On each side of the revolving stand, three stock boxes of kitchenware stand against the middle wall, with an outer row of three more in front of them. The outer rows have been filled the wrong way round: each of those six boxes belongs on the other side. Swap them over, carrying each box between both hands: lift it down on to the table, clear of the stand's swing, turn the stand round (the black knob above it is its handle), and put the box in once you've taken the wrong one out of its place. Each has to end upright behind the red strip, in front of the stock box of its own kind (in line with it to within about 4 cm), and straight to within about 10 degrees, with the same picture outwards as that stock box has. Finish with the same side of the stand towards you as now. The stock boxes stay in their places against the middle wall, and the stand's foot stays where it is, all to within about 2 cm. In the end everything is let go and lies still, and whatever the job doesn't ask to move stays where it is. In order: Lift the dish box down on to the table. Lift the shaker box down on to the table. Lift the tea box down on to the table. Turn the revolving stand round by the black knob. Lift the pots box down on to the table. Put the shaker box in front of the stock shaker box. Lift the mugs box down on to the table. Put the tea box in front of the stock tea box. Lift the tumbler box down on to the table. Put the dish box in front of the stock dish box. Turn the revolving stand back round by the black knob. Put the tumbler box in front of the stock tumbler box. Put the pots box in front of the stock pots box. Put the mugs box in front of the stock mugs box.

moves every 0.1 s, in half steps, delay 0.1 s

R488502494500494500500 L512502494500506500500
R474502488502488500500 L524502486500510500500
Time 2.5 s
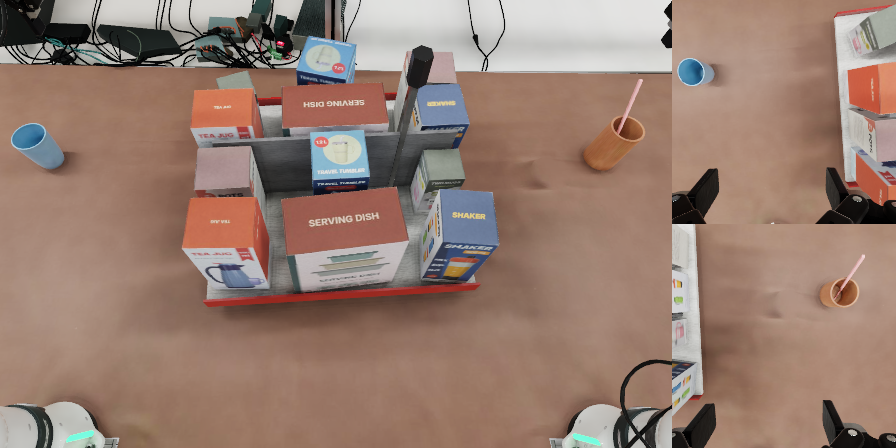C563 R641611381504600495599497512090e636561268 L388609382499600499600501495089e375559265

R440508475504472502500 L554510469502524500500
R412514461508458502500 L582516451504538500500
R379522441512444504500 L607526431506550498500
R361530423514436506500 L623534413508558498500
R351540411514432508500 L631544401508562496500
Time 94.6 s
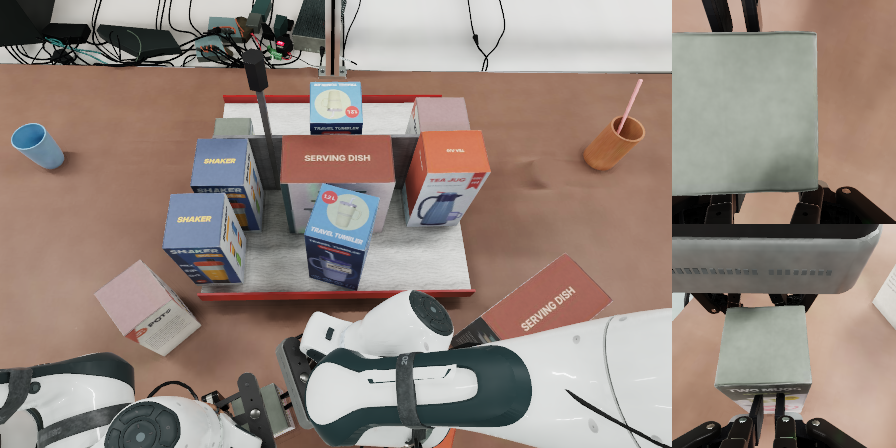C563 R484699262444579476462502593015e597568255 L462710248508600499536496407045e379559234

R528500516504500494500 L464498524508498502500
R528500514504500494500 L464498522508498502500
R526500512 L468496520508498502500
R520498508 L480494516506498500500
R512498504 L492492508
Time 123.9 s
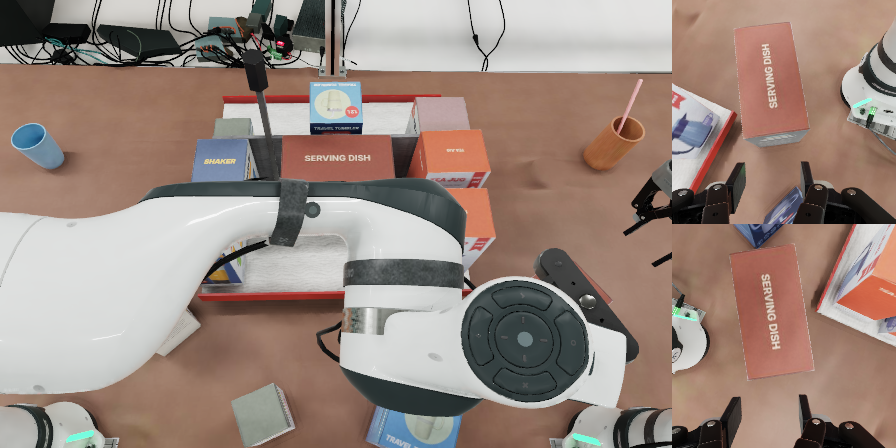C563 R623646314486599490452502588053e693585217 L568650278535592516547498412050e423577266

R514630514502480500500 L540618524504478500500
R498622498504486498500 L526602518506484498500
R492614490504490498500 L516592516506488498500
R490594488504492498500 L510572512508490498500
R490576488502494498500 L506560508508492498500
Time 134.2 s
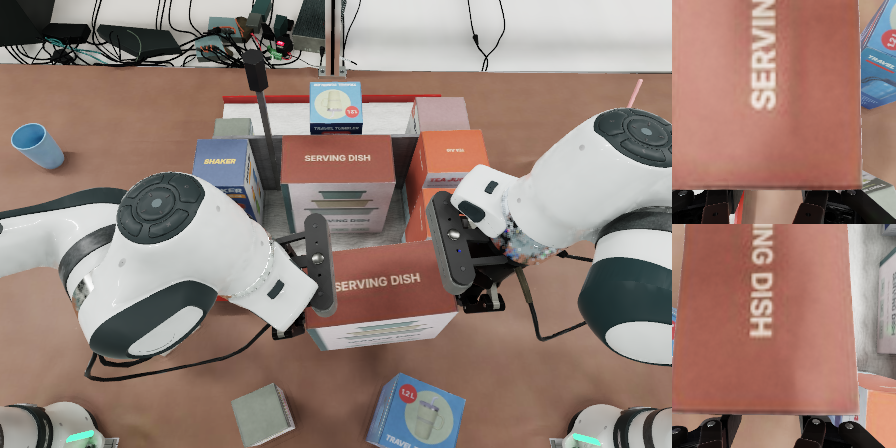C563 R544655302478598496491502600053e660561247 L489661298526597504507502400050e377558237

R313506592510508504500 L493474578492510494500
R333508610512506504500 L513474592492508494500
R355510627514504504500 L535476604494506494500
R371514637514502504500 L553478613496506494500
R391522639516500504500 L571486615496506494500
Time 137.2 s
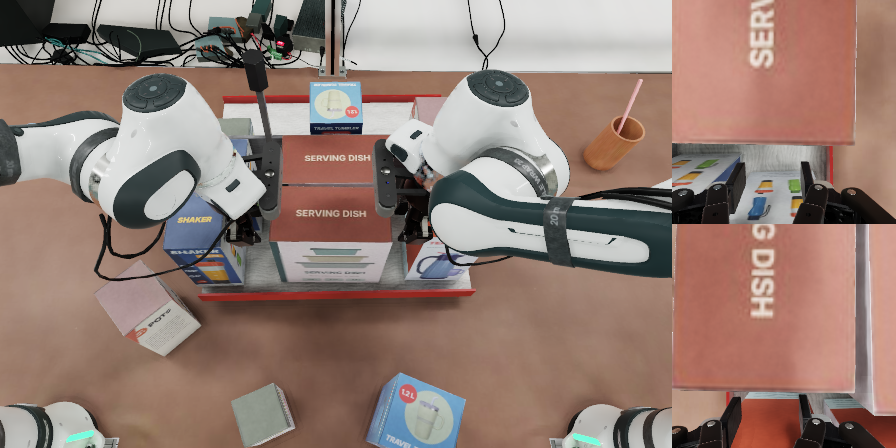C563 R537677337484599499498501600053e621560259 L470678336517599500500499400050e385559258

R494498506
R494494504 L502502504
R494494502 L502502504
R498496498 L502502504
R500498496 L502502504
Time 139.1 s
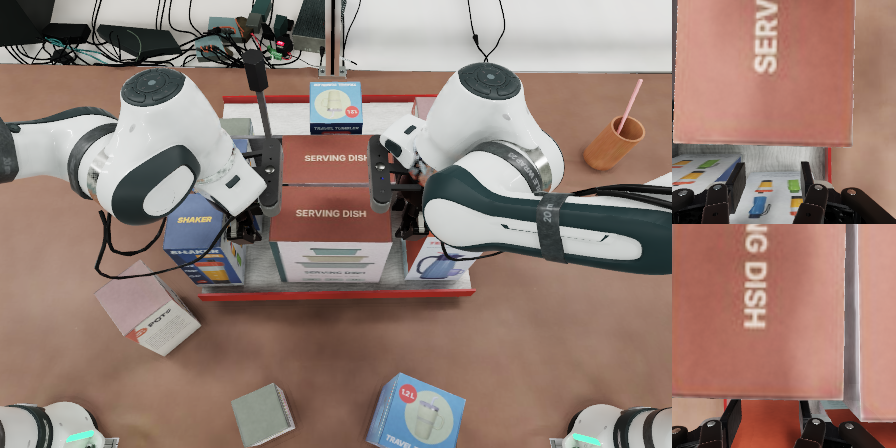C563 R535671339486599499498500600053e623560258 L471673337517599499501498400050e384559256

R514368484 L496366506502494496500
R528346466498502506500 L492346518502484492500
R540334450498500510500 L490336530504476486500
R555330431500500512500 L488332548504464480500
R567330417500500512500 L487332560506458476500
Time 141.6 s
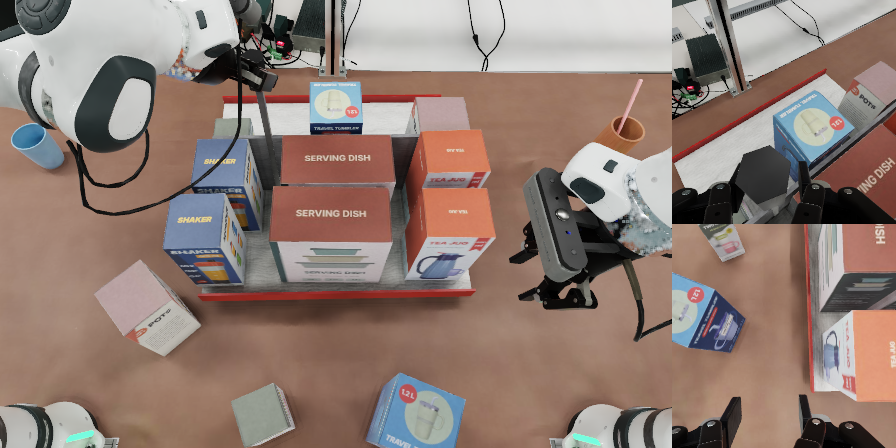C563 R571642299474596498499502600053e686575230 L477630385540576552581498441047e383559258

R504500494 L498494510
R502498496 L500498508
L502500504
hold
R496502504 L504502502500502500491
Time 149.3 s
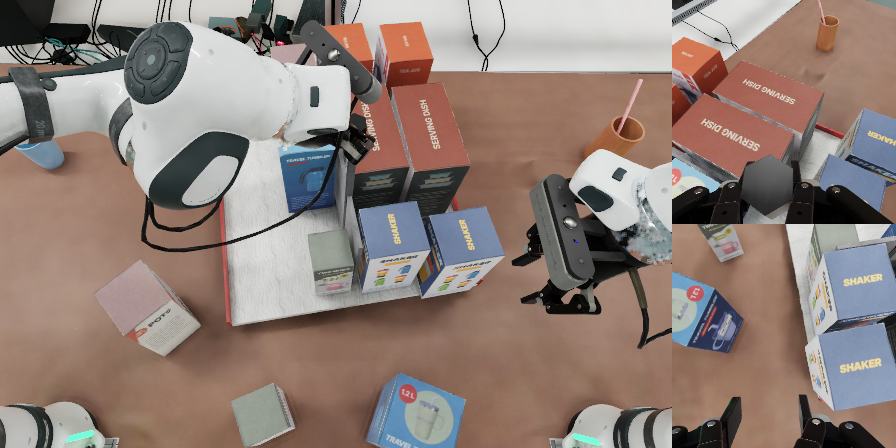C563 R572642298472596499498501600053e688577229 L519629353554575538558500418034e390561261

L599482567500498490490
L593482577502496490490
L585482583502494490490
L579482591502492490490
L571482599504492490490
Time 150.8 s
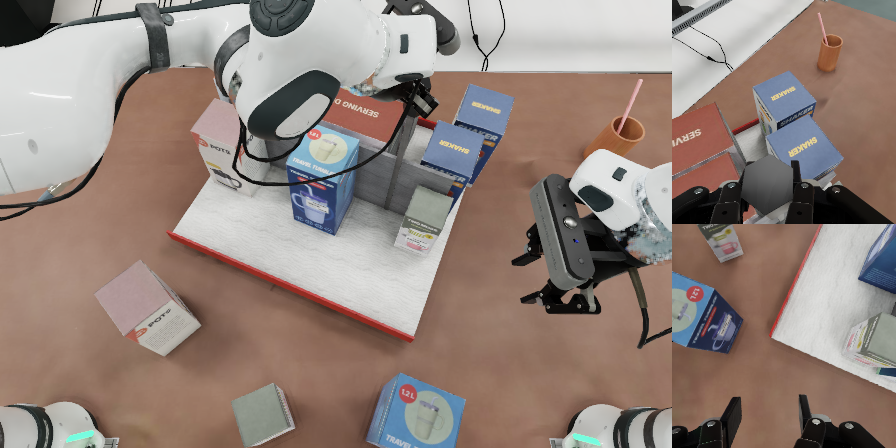C563 R572642298472596499498500600053e688577229 L544629375554575538558500418034e408577286

L479486648508478498490
L471488648508478500490
L465488638508478500490
L461490628506480502490
L455492594504482504490
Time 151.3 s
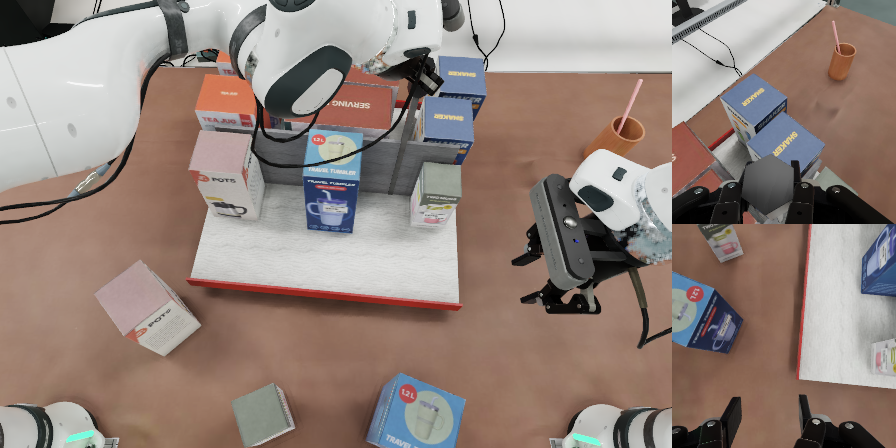C563 R572642298472596499498500600053e688577229 L545629385554574540561499421034e412582290

L449492563502484506490
L458494538502488506490
L470496518502490504490
L470496516502490504490
L470496518502490504490
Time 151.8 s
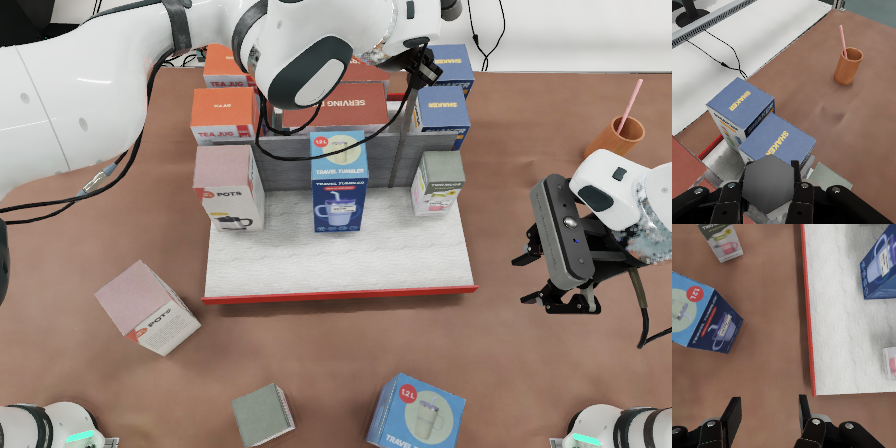C563 R572642298472596499498500600053e688577229 L545629388554574541562498421034e413584292

L470496518502490504490
L470496518502490504490
L470496518502490504490
L470496518502490504490
L470496518502490504490
L470496518502490504490
L470496518502490504490
L470496518502490504490
L470496518502490504490
L470496518502490504490
L470496518502490504490
L470496518502490504540
L470496518502490504540
L470496518502490504540
L474496512500492504533
L484496502500494504520
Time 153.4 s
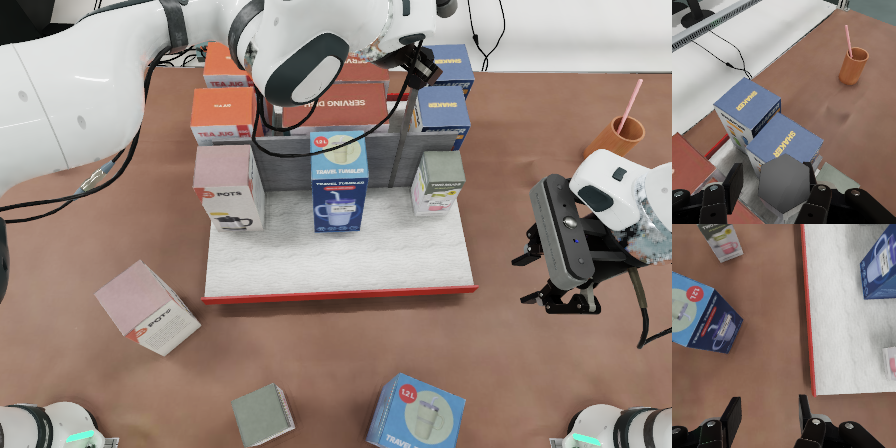C563 R572642298472596499498500600053e688577228 L542629391552574543563500422066e412583292

L492498492498494502509
L500500486
L502502488
L504504492
L504504496
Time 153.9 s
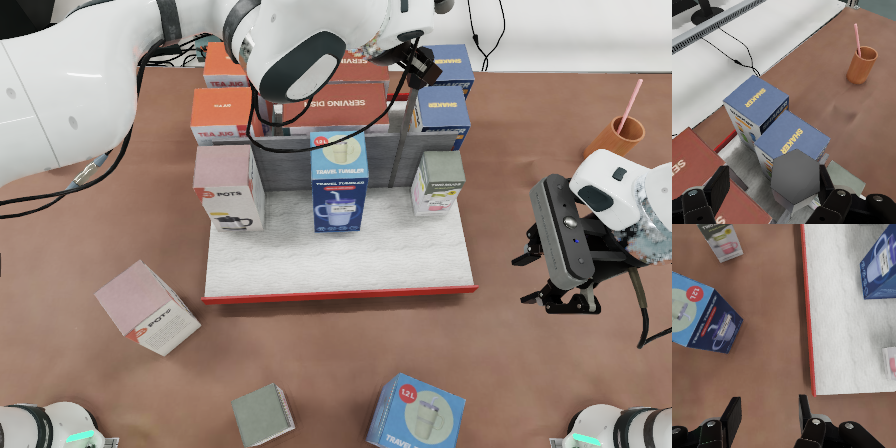C563 R572642298472596499498500600053e688577228 L541628390550575544565500424075e411582292

L502504500
hold
hold
L500494500
L496490496
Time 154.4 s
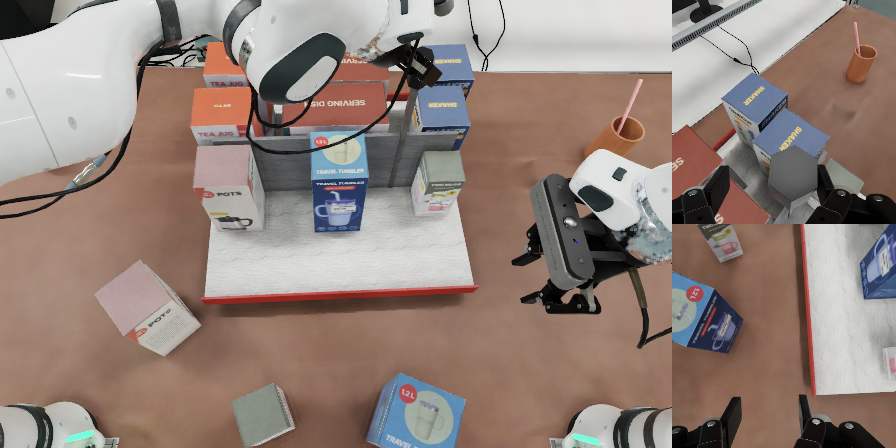C563 R572642298472596499498500600053e688577228 L541629390550575543565500424075e411581291

R500498500 L484470484
L472452474
R498482494500502500500 L455426446500506502500
R496466486500504498500 L445408421498510502500
R490446466500508496500 L443418379494520506500
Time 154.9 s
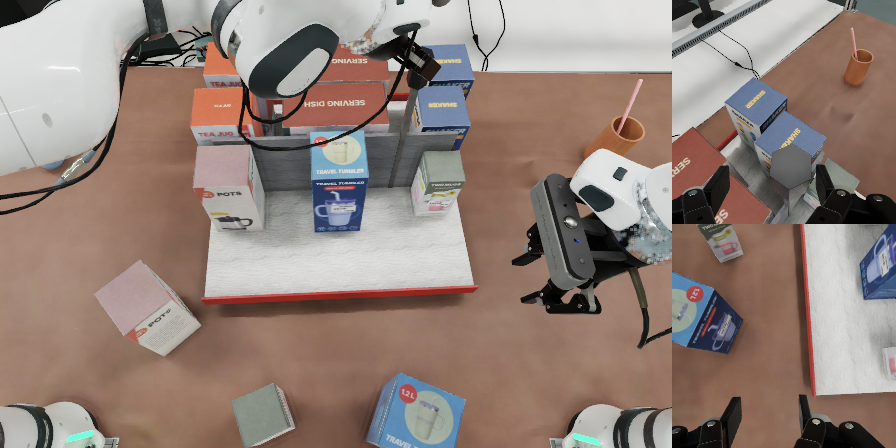C563 R572641298472596500498500600053e688577228 L538620386551574544565500424075e407577287

R485428448498512494500 L442436345494532508500
R479424426496518490500 L450492318492542510476
R475428414496520488500 L456542304494548512476
R473452408496522488500 L458590300494552514460
R471476404496522488500 L460612304496552512467
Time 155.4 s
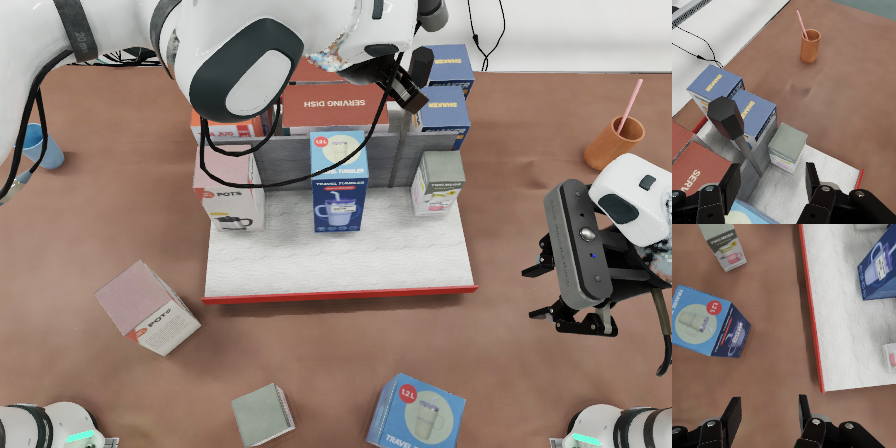C563 R568631288475597503507499600053e688578225 L532617352554580526544500410051e396565271

R471518402494522486500 L464624308498552510463
R473548400494522486500 L464626314500552508475
R473590398494522486500 L466624316502550506489
R471622398494522488500 L470622318502550506500
R467636400494522490500e476482496 L474614318504550504500
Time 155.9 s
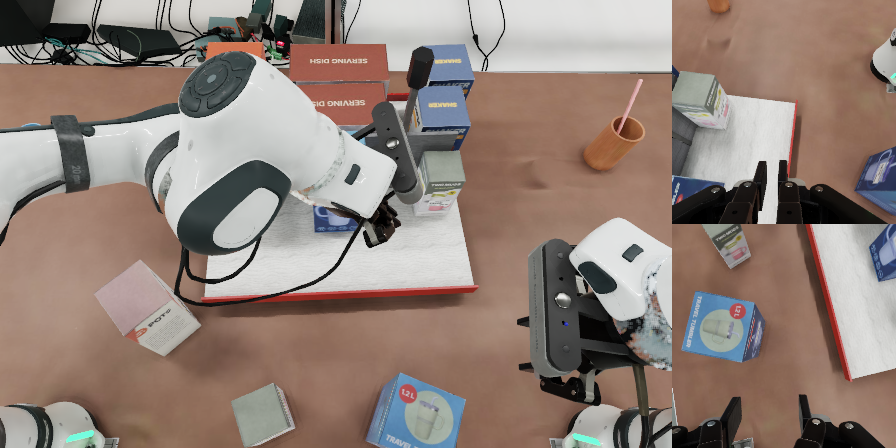C563 R564642270482598505521499598053e686577221 L526648310550587502507498400014e392560257

R467642400494522490500e466474500 L480608316504550504500
R467630402494522488500 L484596320504550502500
R465620402494522488500 L486586322504550502500
R463602406492518488500 L492566340504546500500
R463588410492516488500 L497550356504542500500
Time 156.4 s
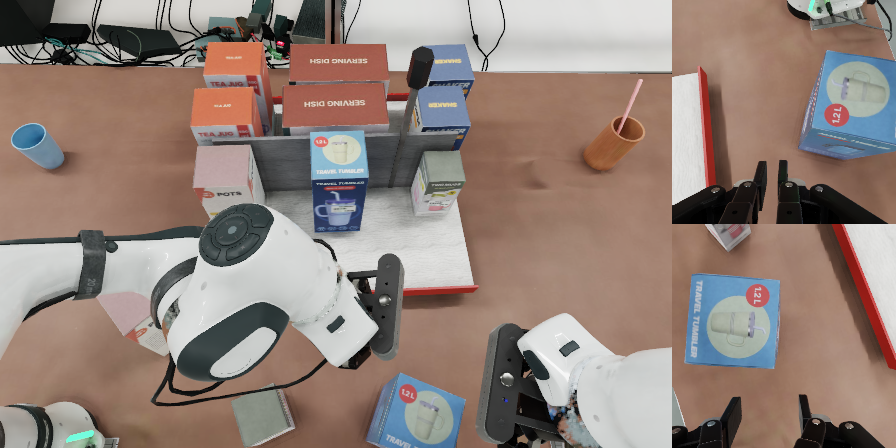C563 R560664255486599506533499594053e682575220 L520671273540591489475499403014e392560251

R469564426490512488500 L505528396502532496500
R473546438492510490500 L513512430500522494500
R478528454492506492500 L520496468500514492500
R480516462492504494500 L524488492498508490500
R484508466492502494500 L528484502498504490500
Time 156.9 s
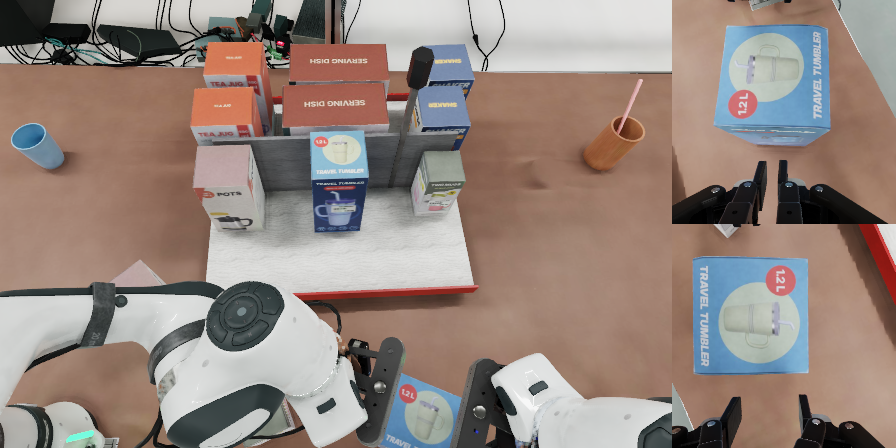C563 R558671250489599506537499593053e678571222 L517676261537592485465499406014e392560249

R484504468494502496500 L528482504498502490500
R484504468494502496500 L528482504498502490500
R484504468494502496500 L528482504498502490500
R486504472494502494500 L524486502496502492500
R488504480496500494500 L520488498496502494500
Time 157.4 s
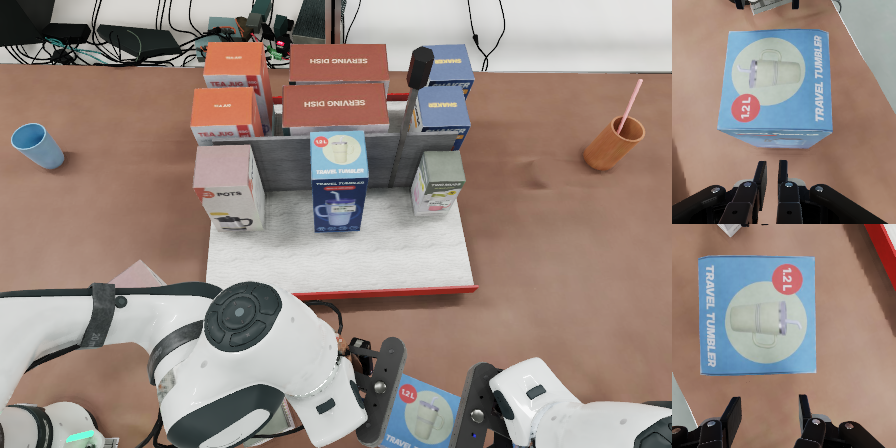C563 R557671247490599504538500593053e676570223 L519674262539591486464501407014e392560249

R492504490 L516492498496502496500
R498504496 L514496496
L508500496
R504500504 L504502498
R504496506
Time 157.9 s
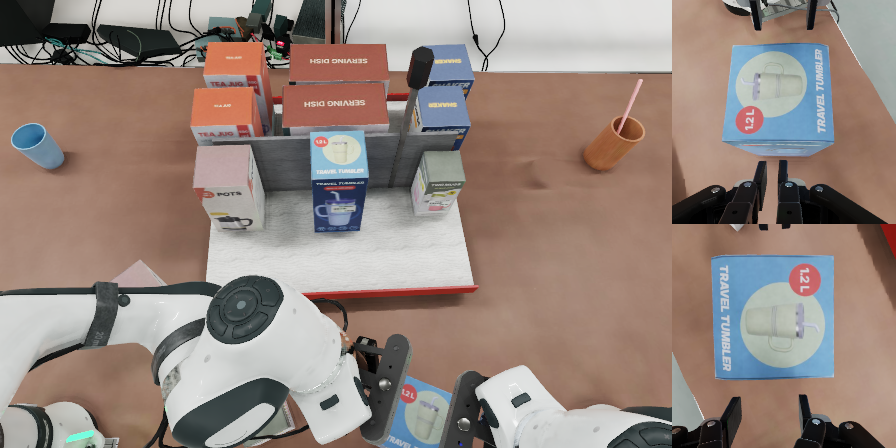C563 R556672246492600502537501593053e672568225 L521673261540590484463500407014e393560250

R506496506
R504496506
R506496506
R506496506
R506496506
R506496506
R508526508 L500516496
R510558512502502502500 L504532490
R510602512 L504558488502502500500
R506636508 L500580490
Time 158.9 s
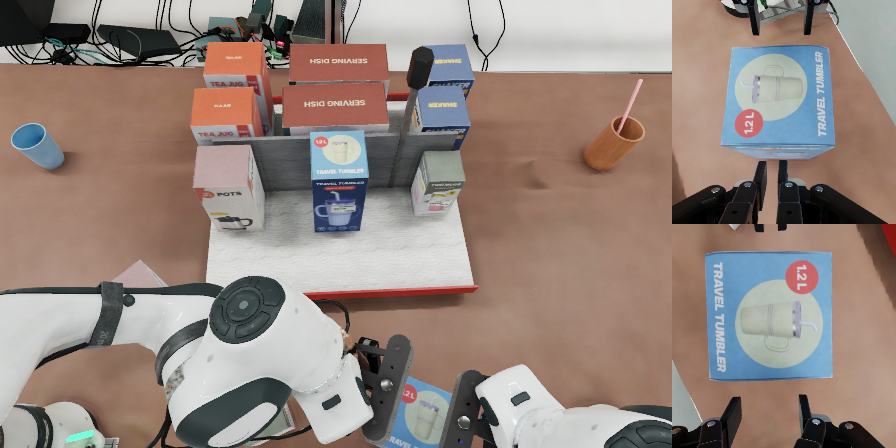C563 R556676247491600503538500592053e670566225 L522675261542589484463500407014e395561252

R498636504 L502582492
R488622502 L508574494
R476584500496498496500 L516548492
R468550498 L520526490
R460522500496500502500 L530502484500498498500
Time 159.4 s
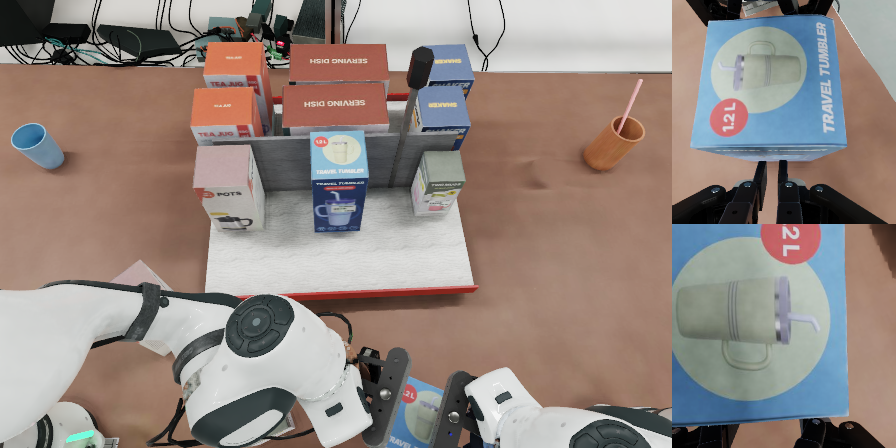C563 R556693249490599505539499592053e661562227 L523687259541590483461500408014e401563260

R450502502498498506500 L536488482498498496500
R446490505500498510500 L540482480498498494500
R440484509502498512500e464492498 L546478476498498494500
R440478509502498514500 L546472476498498492500
R440472511502498514500 L546466476498498492500
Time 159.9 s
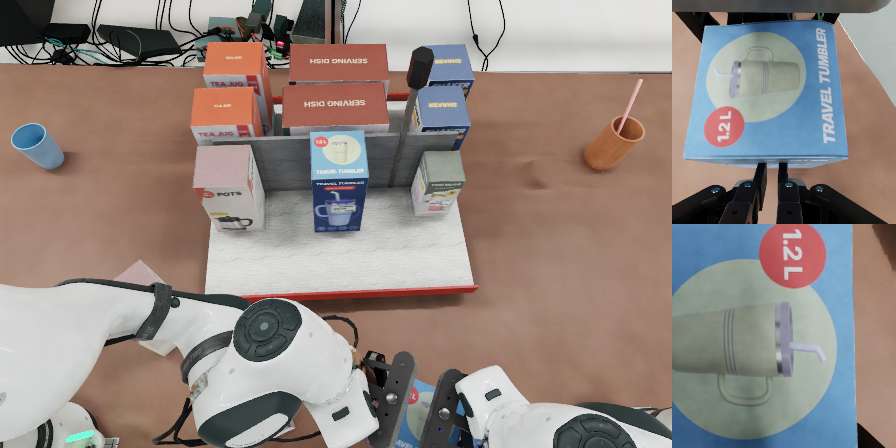C563 R554694250489599505540500592053e656561228 L525686258542589483461500408014e402564261

R438456515502496516500 L544448480500500492500
R436438519502494516500 L542432482502500492500
R434418527502494516500 L536412488502498490500
R432402537502494514500 L532392496502498490500
R427382557502490514500 L520374518502494490500
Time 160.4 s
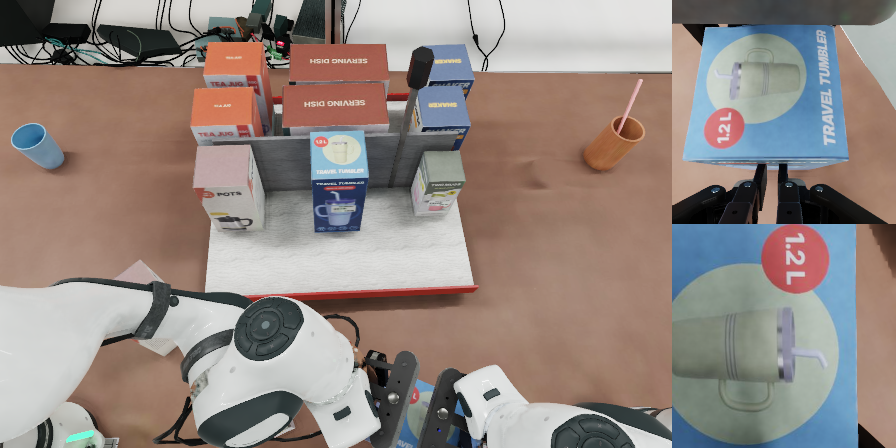C563 R554691250490599504539500592053e657561227 L525683259541589483462500408014e400563258

R423370573502488514500 L512362536502492488500
R413372601504482512500 L501360558500488486500
R403380621504478508500 L493362574498484484500
R397392645504476508500 L485374590498482482500
R394404661504474508500 L481386604498480482500
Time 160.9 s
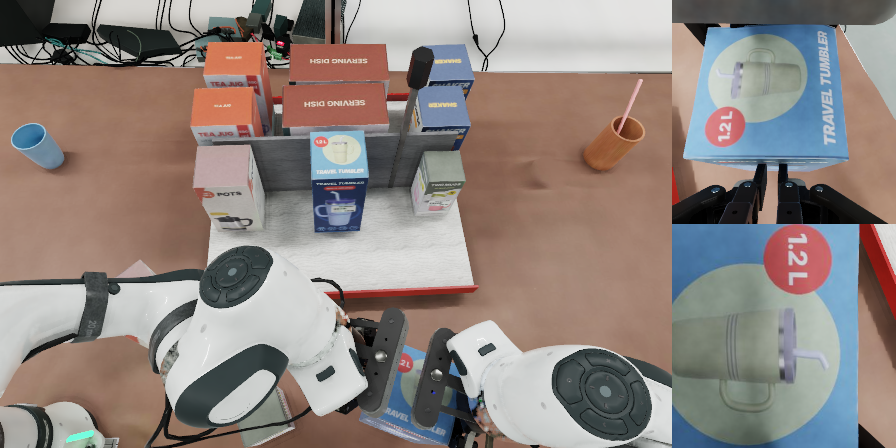C563 R549674264490600503532501595053e658562227 L520666271546587483468499405014e391559248

R384426677504472508500 L479410616498478482500
R376448687506470508500 L479432624498476482500
R374470691504470506500 L483454634496478486500
R370484689504470504500 L489470638496478488500
R368492683502470506500 L487476638496478492500
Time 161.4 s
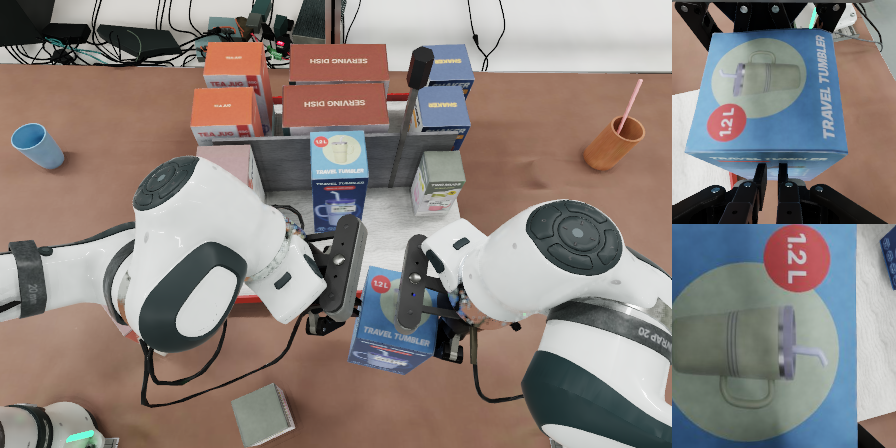C563 R541664298489599502517500598053e644558237 L511657300554584491483501401014e385558245

R366496677502472506500 L489478636496478494500
R370500669502472506500 L493482632496478494500
R376504661504472506500 L497486630496478496500
R383512643504474506500 L503494618498482498500
R389518627506478508500 L507502608498484500500
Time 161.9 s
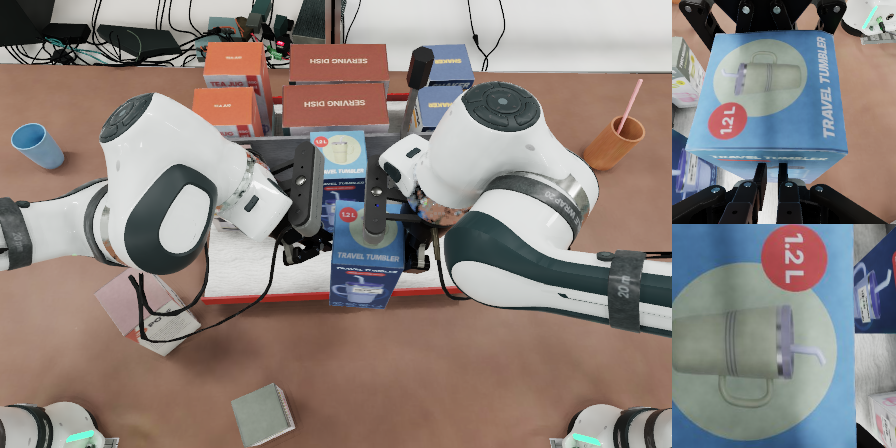C563 R532664325488599501505500600053e628558251 L502656323556583499497500400014e385558250

R399532597504482508500 L515516584500488502500
R407542573502484508500 L521528564500490504500
R418554543502488508500 L526540540500492506500
R426564523502490510500 L530546524500494508500
R428564509504494510500 L534544514500496508500
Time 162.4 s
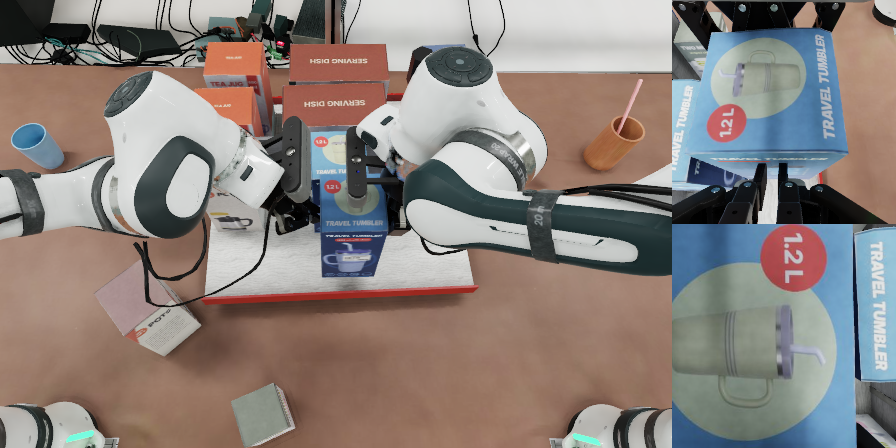C563 R528671339489599501498499600053e617561261 L498664335553585502502501400014e388559258

R432560503504494510500 L536540510500496508500
R434550501504494510500 L538532506500496506500
R438544497502494510500 L538526502498496506500
R454536494502496506500 L526518500498496506500
R470530494500496504500 L512512498498498506500
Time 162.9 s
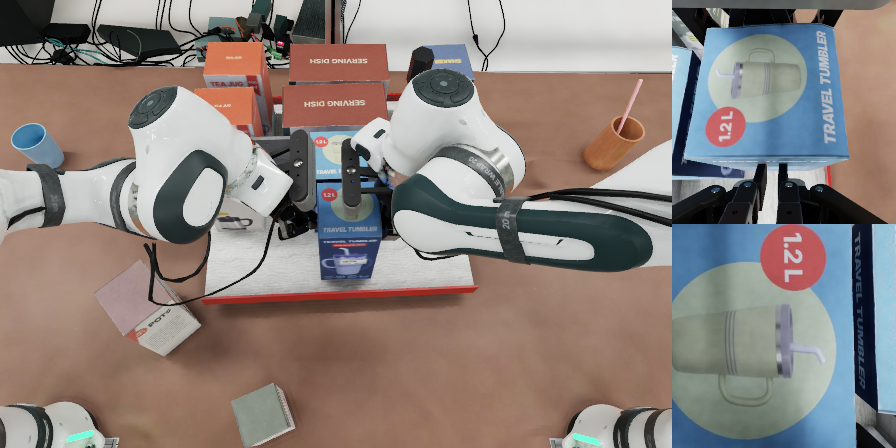C563 R527679340490599501498499600053e613563264 L497673336548588501503500400014e390561263

R502524494500496502500 L480504500500498506500
R534520498500496498500 L450498504500496508500
R532518498 L452496504502496508500
R530516496 L454496500502498508500
R520516492 L462494494502500508500
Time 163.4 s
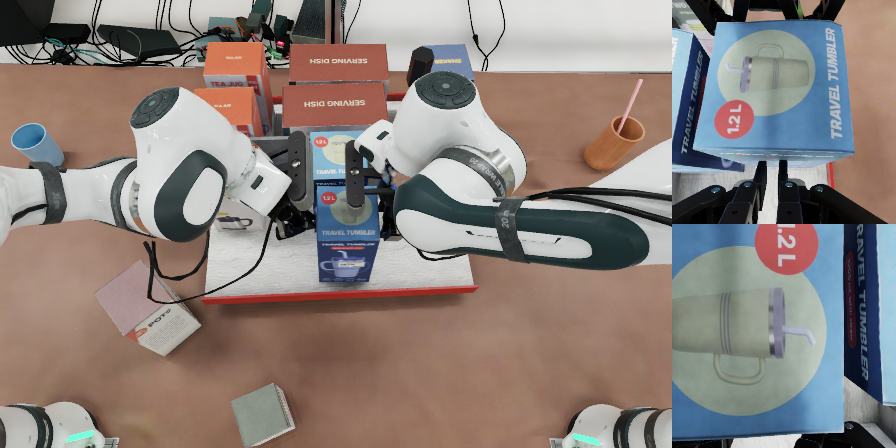C563 R530680341490600500499500600053e614563264 L495674337547588502504500400014e390561264

R514518490 L466496488502500508500
R510520488 L468496488502500508500
R510520490 L468498488500500508500
R506518492 L470498490500500508500
R502512496 L478498494
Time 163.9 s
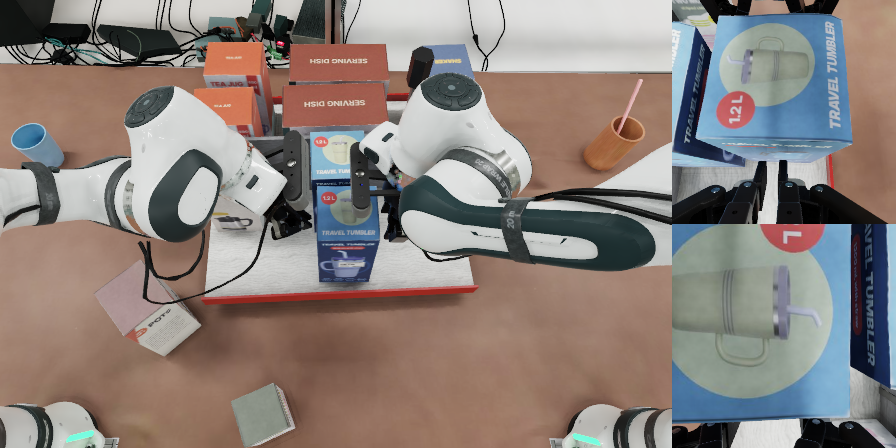C563 R532681339491600500497500600053e614563264 L492673336545589501504500400014e389560262

R500506498 L488498498
hold
L504502498
R496498500 L508502500
L506502502
